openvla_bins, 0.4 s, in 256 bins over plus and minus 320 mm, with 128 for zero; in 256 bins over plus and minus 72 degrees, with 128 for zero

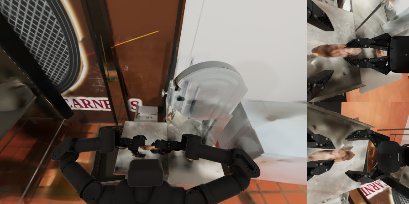R -5 329 954, -65 32 69, 4 -89 45, 29. L -51 333 965, 60 39 70, -4 89 -46, 102. Camera 1602, 0 -67 -74

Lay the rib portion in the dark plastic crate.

128 128 128 128 128 128 0 128 128 128 129 129 127 148
